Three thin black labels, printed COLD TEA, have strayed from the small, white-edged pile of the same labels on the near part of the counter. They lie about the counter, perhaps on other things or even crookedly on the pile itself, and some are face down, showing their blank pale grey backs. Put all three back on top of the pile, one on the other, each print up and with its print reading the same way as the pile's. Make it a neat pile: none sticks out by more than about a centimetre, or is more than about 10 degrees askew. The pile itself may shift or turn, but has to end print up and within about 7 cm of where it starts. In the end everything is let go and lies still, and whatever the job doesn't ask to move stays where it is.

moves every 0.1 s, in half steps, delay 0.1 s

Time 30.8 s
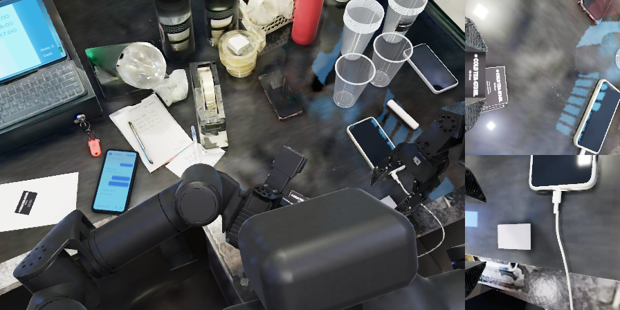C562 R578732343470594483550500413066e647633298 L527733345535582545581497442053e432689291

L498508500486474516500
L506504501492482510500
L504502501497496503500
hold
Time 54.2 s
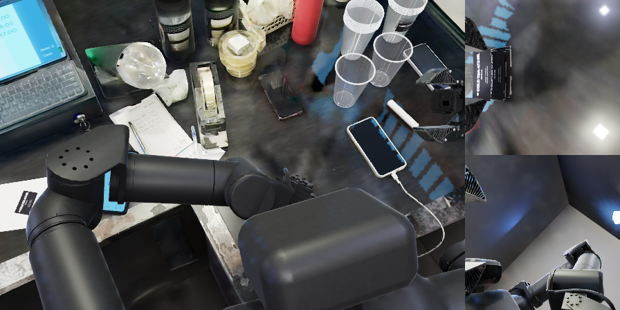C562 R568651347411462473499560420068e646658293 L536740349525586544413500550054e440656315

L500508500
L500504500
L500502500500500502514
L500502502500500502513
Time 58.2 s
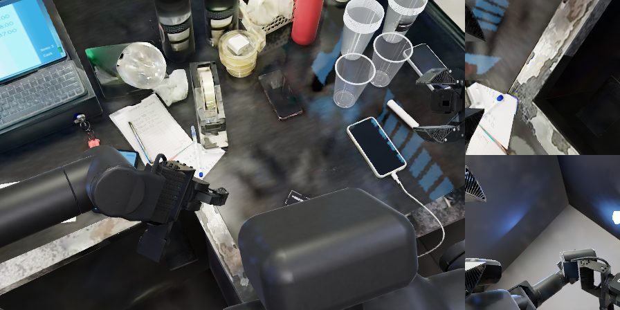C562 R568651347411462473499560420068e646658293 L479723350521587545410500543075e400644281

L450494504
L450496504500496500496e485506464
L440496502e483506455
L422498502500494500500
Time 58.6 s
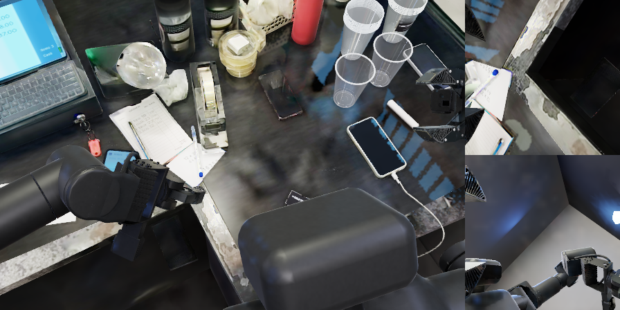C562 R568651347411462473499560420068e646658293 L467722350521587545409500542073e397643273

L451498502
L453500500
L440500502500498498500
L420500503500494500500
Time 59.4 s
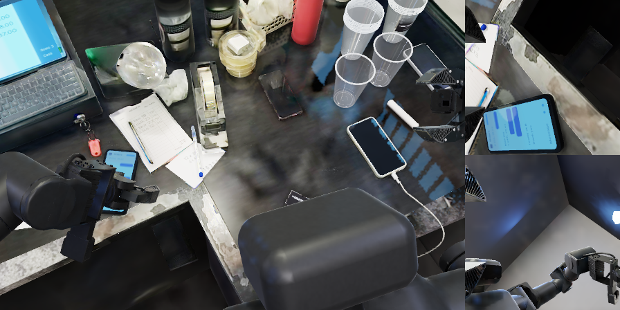C562 R568651347411462473499560420068e646658293 L444723350519587546408500538072e393642259

L451500502
L449502501500494500500
L440504502
L422506502500494502500
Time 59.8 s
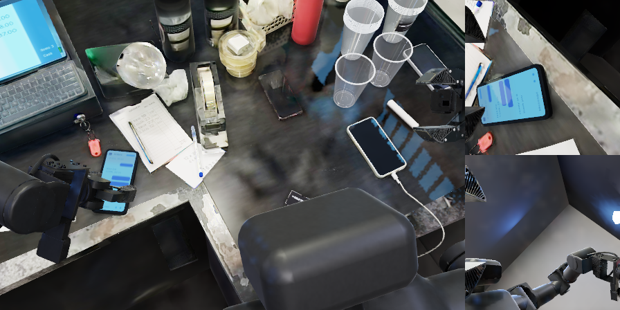C562 R568651347411462473499560420068e646658293 L433723351518587547407500536072e392641254

L451504500
L451506498
L439508499500496498500
L420512499500492500500
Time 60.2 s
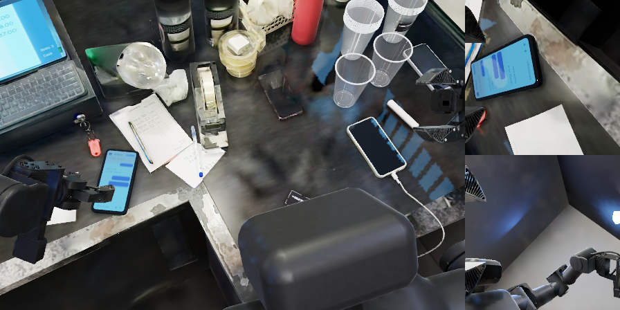C562 R568651347411462473499560420068e646658293 L421724351517587547406500534072e392641250

L451508498
L453510498500496500495
L441514500500496498495
L423518498498494500500
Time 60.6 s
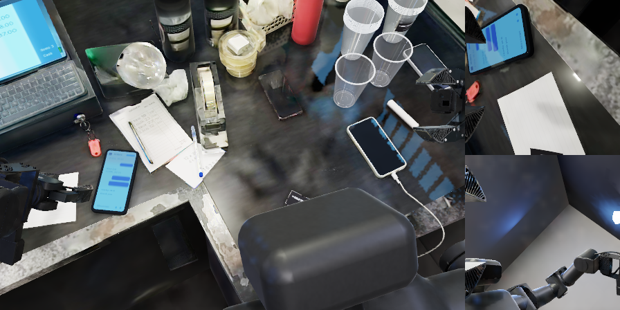C562 R568651347411462473499560420068e646658293 L410726351515586548405500531069e392641248

L454512496
L453512498500494500500
L441516500500494498500
L429520495500492500500
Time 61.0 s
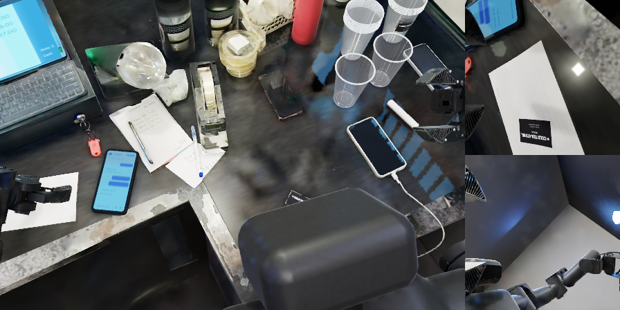C562 R568651347411462473499560420068e646658293 L399728352514586549404500528068e392642247

L454516496500494500500
L464514496498494500500
L465514499498492500500
L467512499500492500500
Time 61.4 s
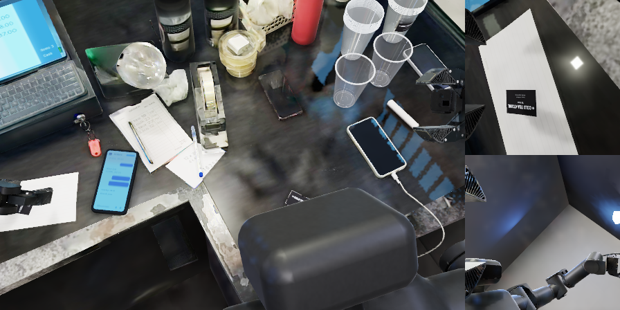C562 R568651347411462473499560420068e646658293 L390731352511586549403500523068e392642247

L476512497
L480510498498496500500
L482508498498496500500
L488506498e500510500
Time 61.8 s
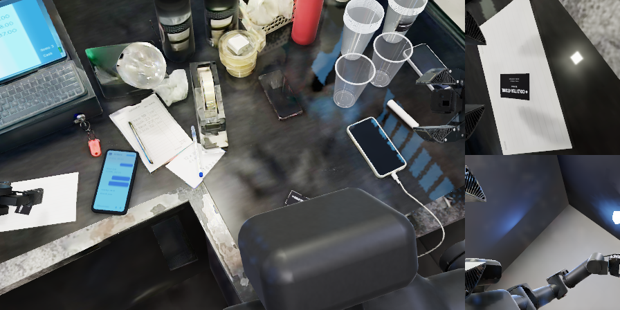C562 R568651347411462473499560420068e646658293 L385732352510587549402499520068e392643248

L490506498500496498500e501510496
L491508496
L489506496
L488504499
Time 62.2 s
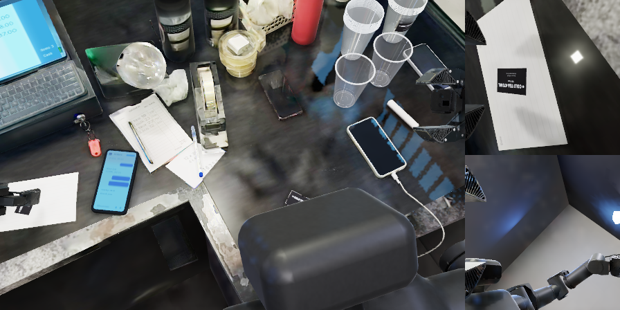C562 R568651347411462473499560420068e646658293 L383733351509586549402500518068e392644248

L492502500
hold
hold
hold
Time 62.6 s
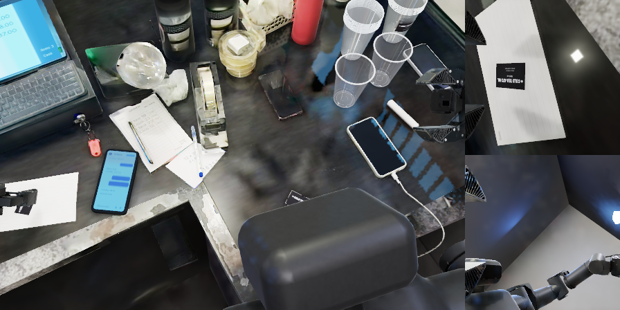C562 R568651347411462473499560420068e646658293 L382733351509586550402500518068e392644248

L498524500500498500494
L498546502500498500494
L499550496498498500488
L499538494498498500488
L499524496498498500488
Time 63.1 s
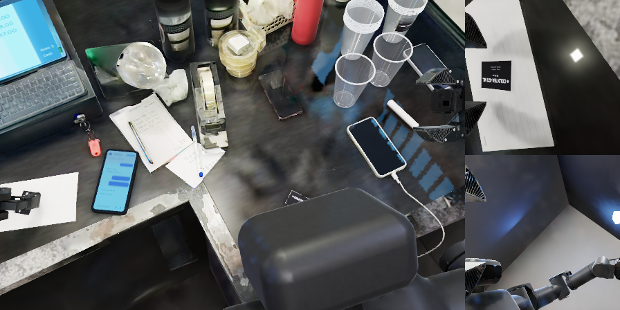C562 R568651347411462473499560420068e646658293 L382741352509586550401500517057e392646250

L500518498498500500488
L500508500500500500488
L500504498500500500488
L500502498500500500488
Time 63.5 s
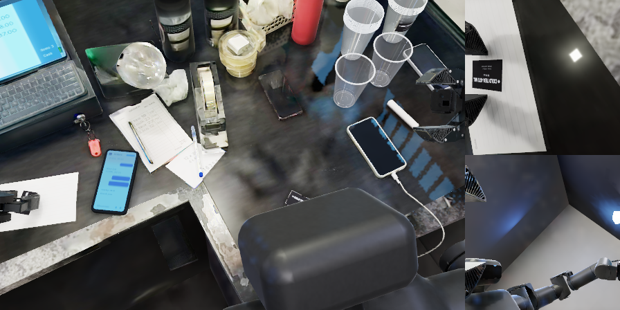C562 R568651347411462473499560420068e646658293 L382743352509586550401500517042e392647251

L501504496498500500488
L499504496498500500488
L499504496498500500491
L499504494498500502494
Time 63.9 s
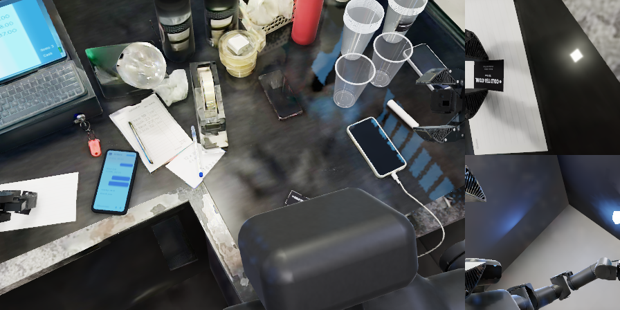C562 R568651347411462473499560420068e646658293 L382742352509586550402500517032e392647251

L499504494498500502495
L499504494498500500495
L499492494498500500505
L499480496
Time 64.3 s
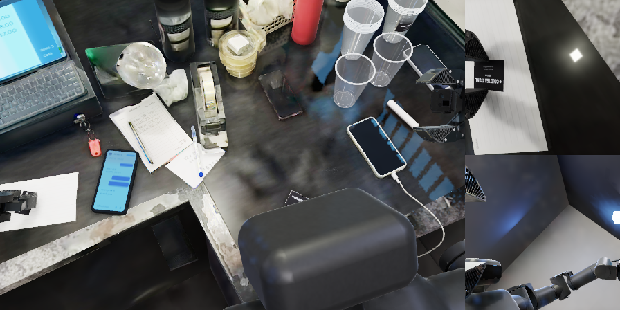C562 R568651347411462473499560420068e646658293 L382742352509587549402500518032e392646250

L500458498
L499440504
L499458504
L499482504
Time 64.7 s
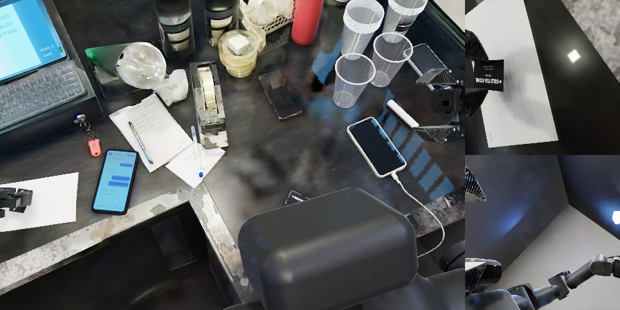C562 R568651347411462473499560420068e646658293 L382734352509587549402500517032e392644249

hold
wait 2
L527488500500504500500
L553480499500512500500
L569476502502516500500
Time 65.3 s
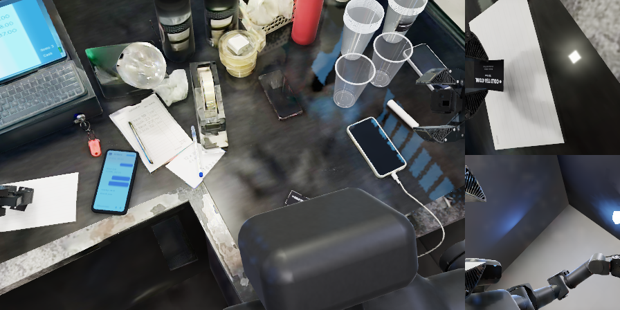C562 R568651347411462473499560420068e646658293 L387733351511587548402500521032e392644248

L569476500502516500500
L574478499502516500500
L545484501502510500500
L545486499500510500500
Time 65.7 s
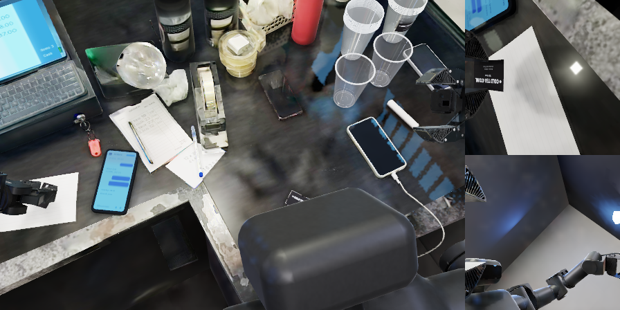C562 R568651347411462473499560420068e646658293 L400729351516586548405500531032e392643247

L558484498500512500500
L575480502500516500500
L547488502500510500500
L546488504502510500500
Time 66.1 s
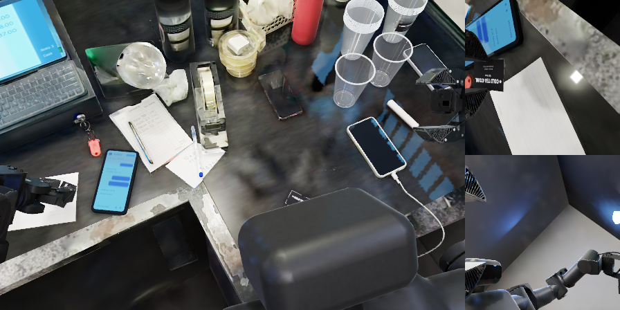C562 R568651347411462473499560420068e646658293 L411727350520587546408501539032e392642247

L559488500502512500500
L578486500500518500500
L547490502500512500500
L547490502502510500500
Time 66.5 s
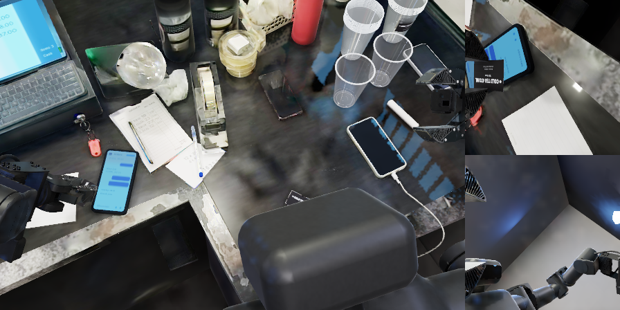C562 R568651347411462473499560420068e646658293 L422725350524587544412501547032e392642250

L561490501502512500500
L580490501500518500500
L547492502500512500500
L547492502500510500500
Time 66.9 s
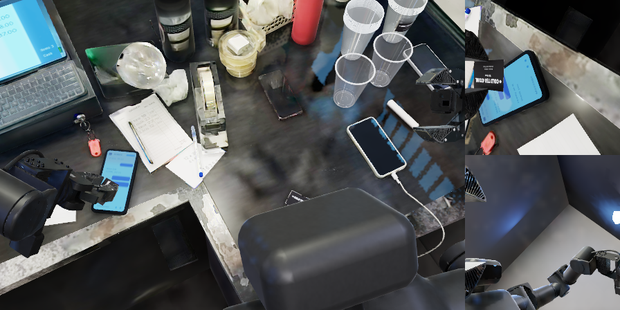C562 R568651347411462473499560420068e646658293 L434723350528587542416501554032e392643253

L560494498500514500500
L580492501502518500500e506518532
L547494500502510500500e504516519
L549498498500512500500
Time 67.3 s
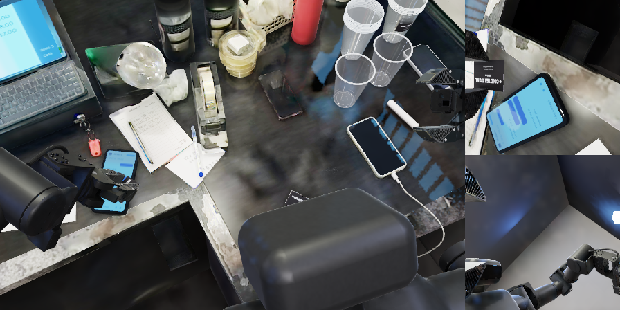C562 R568651347411462473499560420068e646658293 L445722350531586540421500561032e393644258

L560500496500514500500
L580496499500518500500
L547496500500512500500
L549496502502512500500
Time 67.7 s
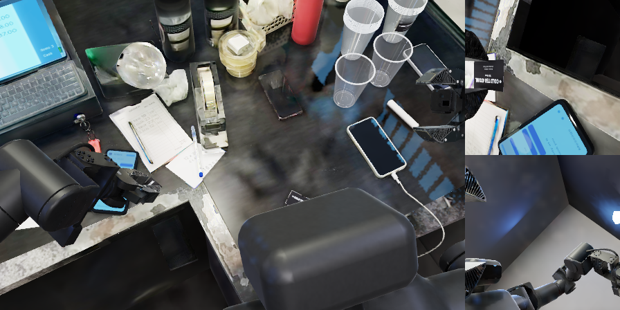C562 R568651347411462473499560420068e646658293 L457722349535587536428501569032e394646264

L559498500502514500500
L580498497500520500500
L547498500500512500500
L547500500500512500500
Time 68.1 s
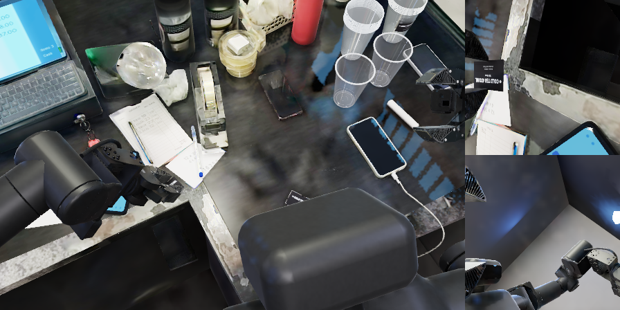C562 R568651347411462473499560420068e646658293 L469721349538586533435500576032e397647272

L560502498500516500500
L576502498500520500500
L545502499500512500500e518516532
L545504501500514500500e520518533
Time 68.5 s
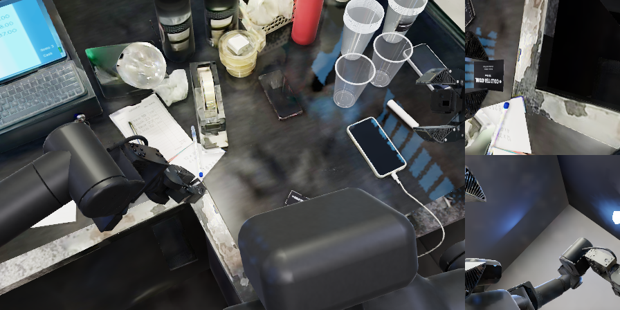C562 R568651347411462473499560420068e646658293 L480722349541586528443500582032e400649280

L562506499500518500500
L578504496500522500500
L546504497500514500500
L545506499500516500500
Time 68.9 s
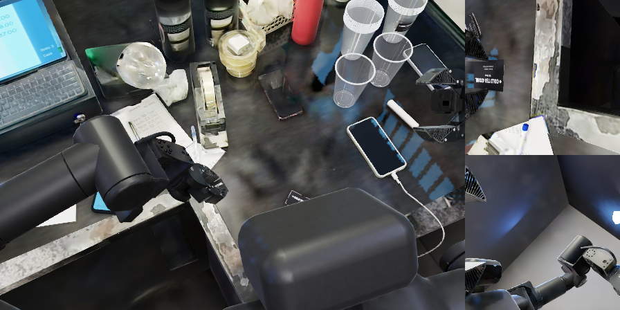C562 R568651347411462473499560420068e646658293 L492722348545586523454500589032e405652288

L559508500500520500500
L578508498500524500500
L545504499500514500500
L547506500500518500500
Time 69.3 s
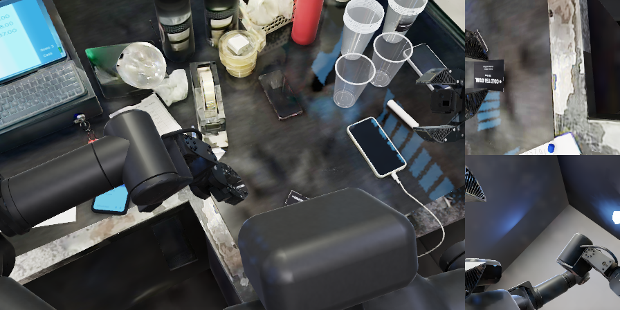C562 R568651347411462473499560420068e646658293 L503724347547586517466501594032e411652295

L559510500502524500500
L570510497500526500500
L566512498500528500500
L567514500500532500500
